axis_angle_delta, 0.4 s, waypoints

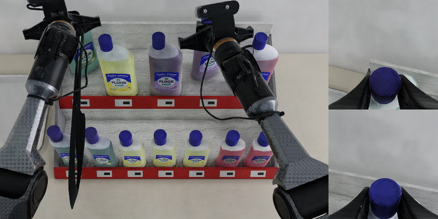R 592 -110 300, 88 17 -44, 19 -98 0, 30. L 606 225 301, 79 18 -59, 23 -97 0, 29. Camera 5 -6 967, 48 0 -88, -1 -100 0

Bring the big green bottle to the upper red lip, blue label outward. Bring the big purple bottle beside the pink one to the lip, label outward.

right position: -0.1 0.2 3.3; rotation: 0.20 -0.97 0.17 3.6; gripper: 0.0
left position: 0.0 -0.1 3.2; rotation: -0.01 -0.99 -0.15 3.8; gripper: 0.0
